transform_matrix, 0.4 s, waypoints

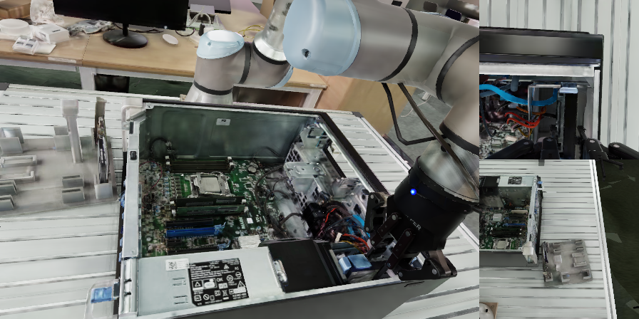R 621 112 161, 8 -1 -100, 100 -2 8, 23. Camera 763 -214 491, -70 34 -63, 25 94 23
matrix: 0.017 0.997 0.082 0.621 1.000 -0.016 -0.006 0.112 -0.005 0.082 -0.997 0.161; gripper: 0.023

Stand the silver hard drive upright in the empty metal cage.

matrix: 0.010 0.997 0.073 0.619 1.000 -0.010 -0.004 0.111 -0.003 0.073 -0.997 0.159; gripper: 0.038
